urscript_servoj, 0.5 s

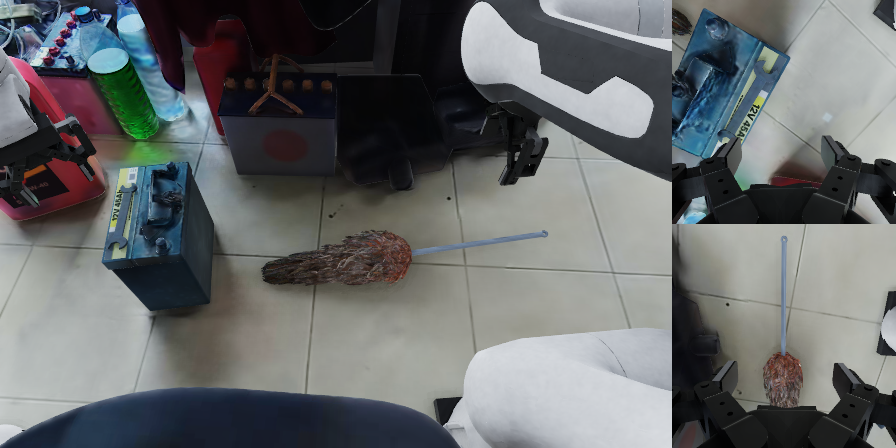R joints 1 -40 -1 -153 -1 112 44, 331 -401 321, -1 0 -100, -100 -3 1, 85. L joints -21 -29 -5 -148 -2 118 78, 341 232 300, -1 1 -100, -54 84 2, 70. Camera -74 -137 812, 53 -4 -85, -7 -100 0
servoj([0.0156, -0.7022, -0.0142, -2.6672, -0.0142, 1.9543, 0.7684]) # right
rq_move(0) # right
servoj([-0.3699, -0.5015, -0.0823, -2.5817, -0.0370, 2.0659, 1.3581]) # left
rq_move(46) # left

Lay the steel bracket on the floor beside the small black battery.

servoj([-0.4751, -0.3756, -0.1065, -2.4895, -0.0408, 2.1078, 1.5825]) # left
rq_move(45) # left
